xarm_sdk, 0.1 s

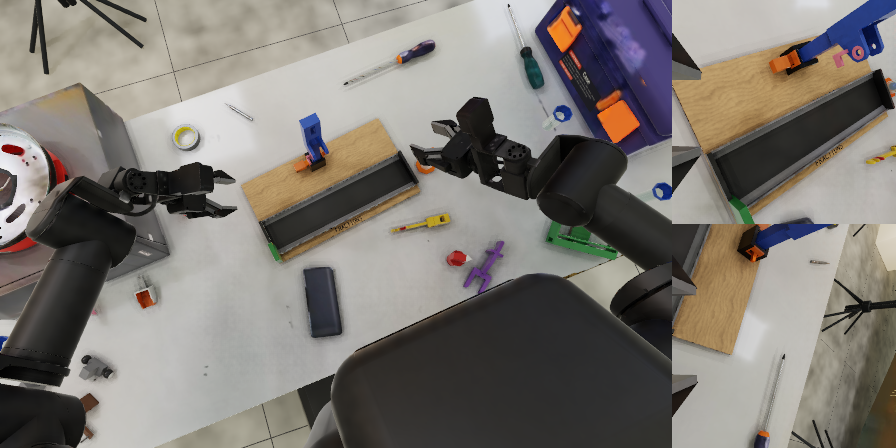R 389 -237 156, 71 35 -61, 44 -90 0, 59. L 429 181 134, -7 -59 -81, -95 28 -12, 49. Camera 158 49 893, 18 -7 -98, -36 -93 0
right.set_servo_cartesian([389.5, -237.4, 156.0, 179.7, -52.1, 26.4])
right.set_gripper_position(472)
left.set_servo_cartesian([429.4, 180.7, 134.0, -171.3, -35.4, -111.3])
left.set_gripper_position(391)

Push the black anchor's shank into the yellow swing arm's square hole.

right.set_servo_cartesian([350.6, -265.0, 180.4, 179.6, -55.9, 23.0])
right.set_gripper_position(476)
left.set_servo_cartesian([410.2, 235.5, 147.7, -169.9, -29.0, -124.7])
left.set_gripper_position(399)
